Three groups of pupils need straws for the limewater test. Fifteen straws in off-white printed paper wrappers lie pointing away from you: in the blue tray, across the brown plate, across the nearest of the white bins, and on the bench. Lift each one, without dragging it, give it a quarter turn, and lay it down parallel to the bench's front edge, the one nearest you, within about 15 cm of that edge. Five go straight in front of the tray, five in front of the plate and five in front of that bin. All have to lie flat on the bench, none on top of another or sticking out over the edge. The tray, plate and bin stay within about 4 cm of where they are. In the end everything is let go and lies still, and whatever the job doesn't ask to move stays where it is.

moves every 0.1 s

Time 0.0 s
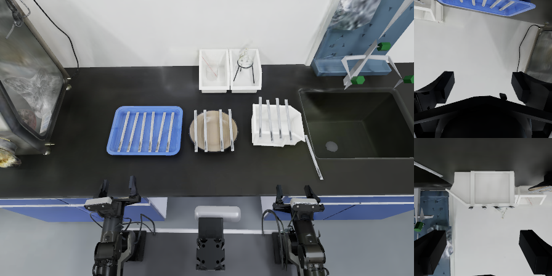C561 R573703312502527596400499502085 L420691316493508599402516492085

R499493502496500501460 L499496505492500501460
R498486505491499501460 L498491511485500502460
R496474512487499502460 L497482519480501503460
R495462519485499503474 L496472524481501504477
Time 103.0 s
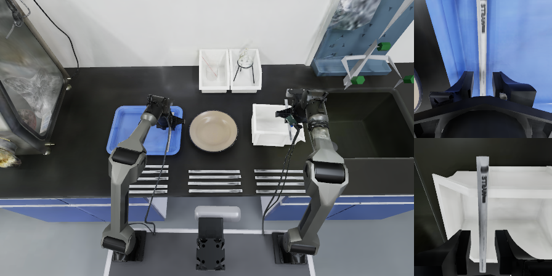C561 R583703382502596527400501505028 L452728390501599514400500505027

R500531497492500501500 L500531502497500500500
R500528497493500500500 L500526502
R500526497495500500500 L500522502
R500522496496500500472 L500519501499500500473
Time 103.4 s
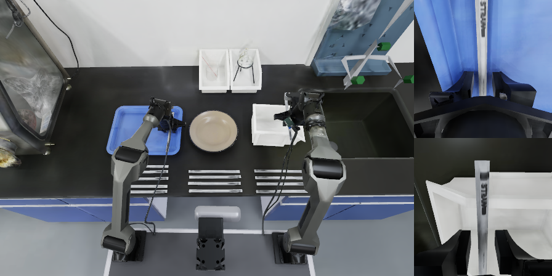C561 R583709382502597523400501505020 L452734391501599513400500505020

R499519496496500500472 L500517500498500500473
R499515496496500500488 L499514499498500500487
R499513495496500500495 L499512499499500500494
R499501495498500500500 L499496498499500500494
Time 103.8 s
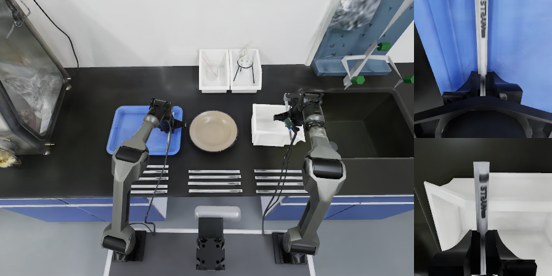C561 R583710382502597523400501505004 L452735391501599513400500505006

R499490495 L499480498500500500494
R499481495501500500496 L499467498502500499494
R499473494503500500496 L499457498506500499494
R499480494 L499469498505500499494
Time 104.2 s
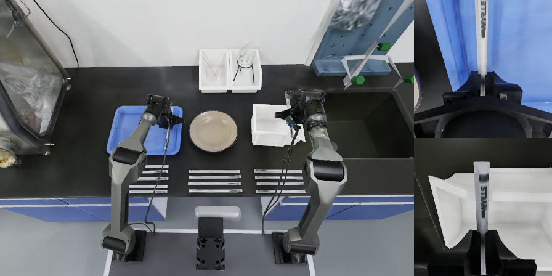C561 R583704383502596527400501505004 L452725392502598517400501505006

R499490494 L499486499
R500499494 L499501497
R500502494497500500496 L499506497
R500502494497500500496 L498506497
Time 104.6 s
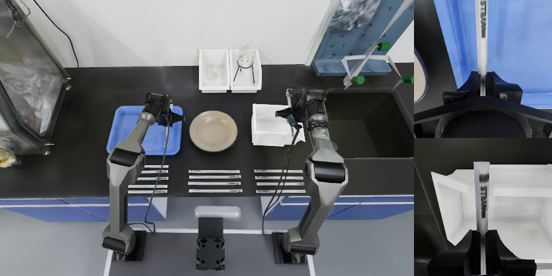C561 R583703383502596529400501505004 L452722392502598519400501505006

R500502494 L498505497
R500502495 L499505498
R500501497 L499503499
L499502500
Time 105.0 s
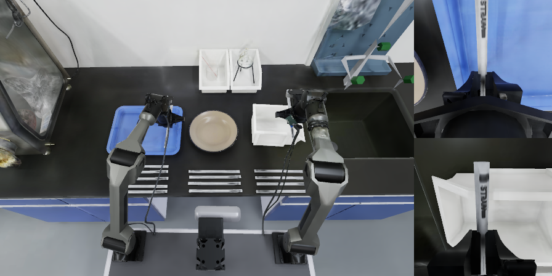C561 R583703382502596526400501505004 L452722391502598518400501505006

L499502500
L499502500
hold
hold
hold
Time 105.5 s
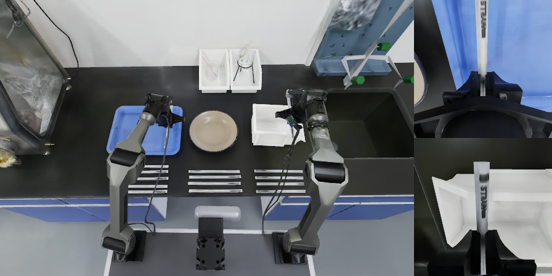C561 R583703381502596526400501505004 L452723391502598518400501505006

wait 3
R496498492500506501497 L508499493500507500494
R492495484500513502496 L516499487499513501494
R488496476501518503497 L527496481500518501494
R487499473501519503497 L537491478502520500494
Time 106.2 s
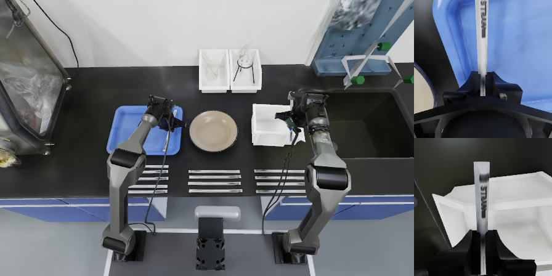C561 R581701375503597525402498520004 L455724386501599514402499519006

R491502483501513501497 L531490484502515499494
R492504481502514501497 L532490484502514498494
R490506476502515501497 L533491481502515498494
R493506481501512500496 L527493485502512498494
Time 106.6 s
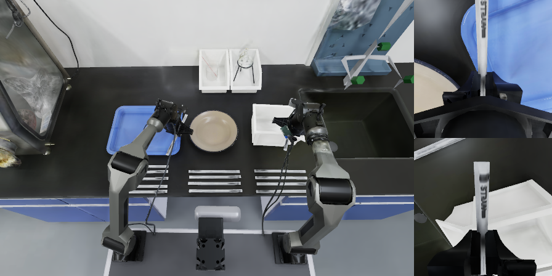C561 R578700367504597525406495534004 L463722380503599514406499533006

R493507479501513500496 L531492484502514498494
R491509473501514500497 L533492481502515498494
R493510478501512500496 L528493485502513498494
R493511476501513500496 L532493482501514498494
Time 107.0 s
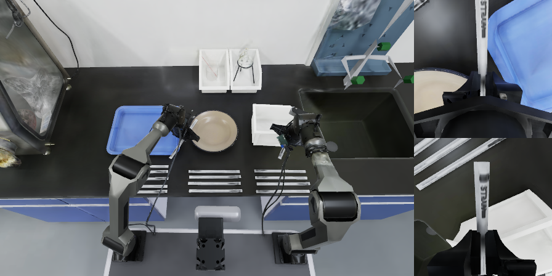C561 R574701356506597525413493549004 L472721373506599513413499549006

R492513473501515500496 L534493480501515499494
R494512479500512500496 L528494483501512499494
R493514480500513500496 L531495480500514499494
R492517478500514500496 L533496477500515499494
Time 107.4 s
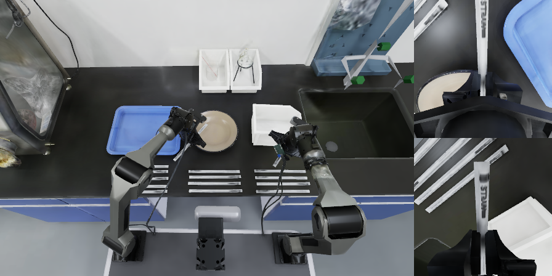C561 R570702347508597525423490563004 L481719368507599513422498562006

R495517483499512499496 L527497481500512499494
R495521486499512499496 L528498478499514499494
R494526488499514500497 L530499477499516499494
R497534495499518500496 L533501474499519499494
